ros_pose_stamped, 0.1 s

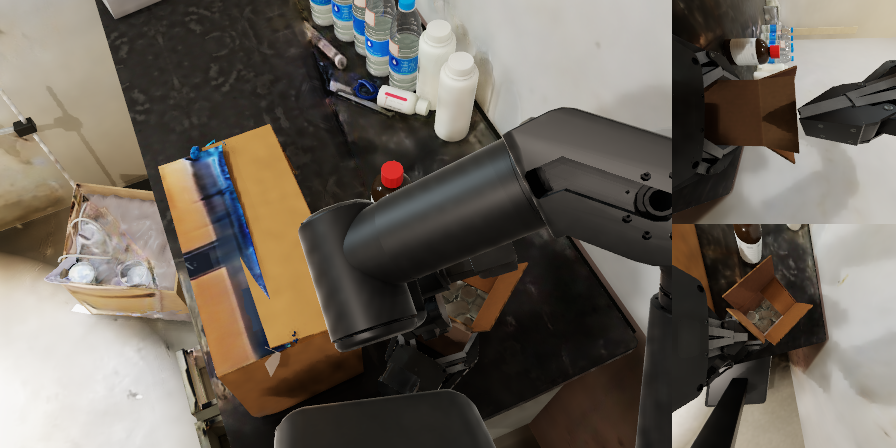R 298 -99 215, 1 -34 -94, -99 -11 3, 0. L 346 -130 104, 79 -61 5, -61 -79 0, 84. Camera 11 3 997, 50 2 -87, -8 -99 -7
right_pose: {position: {x: 0.2983, y: -0.0992, z: 0.2148}, orientation: {x: 0.734, y: -0.656, z: 0.120, w: 0.125}}
right_gripper: {position: 0.0000}
left_pose: {position: {x: 0.3460, y: -0.1297, z: 0.1039}, orientation: {x: 0.654, y: -0.220, z: 0.685, w: 0.234}}
left_gripper: {position: 0.0836}

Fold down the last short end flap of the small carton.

right_pose: {position: {x: 0.2918, y: -0.1014, z: 0.1930}, orientation: {x: 0.758, y: -0.629, z: 0.129, w: 0.119}}
left_pose: {position: {x: 0.3459, y: -0.1298, z: 0.1039}, orientation: {x: 0.654, y: -0.220, z: 0.685, w: 0.233}}
left_gripper: {position: 0.0658}
